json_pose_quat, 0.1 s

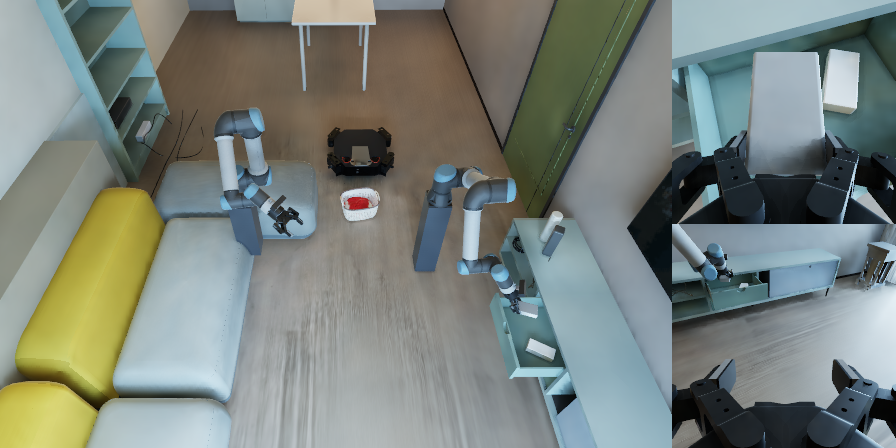R 500 -208 771, 45 76 -48, 88 -48 6, 85. L 670 931 353, 19 54 -82, 95 -32 0, 62. Camera 1858 -15 2311, -67 0 -74, 0 100 0
{"right": {"position": [0.500, -0.208, 0.771], "rotation": [0.239, -0.731, -0.451, -0.453], "gripper": 0.085}, "left": {"position": [0.670, 0.931, 0.353], "rotation": [0.173, -0.776, -0.555, -0.244], "gripper": 0.062}}

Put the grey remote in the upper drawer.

{"left": {"position": [0.681, 0.978, 0.271], "rotation": [0.177, -0.772, -0.561, -0.239], "gripper": 0.022}}
